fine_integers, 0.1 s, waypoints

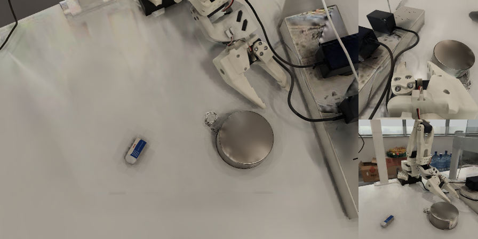R 225 55 29, 86 18 -47, 21 -98 1, 36. Camera 355 -151 663, -23 11 -97, 43 90 0
22484,5501,2872,-25987,-2830,-15599,3626

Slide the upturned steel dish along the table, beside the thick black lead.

23560,4814,5608,-26638,-2855,-14642,3828
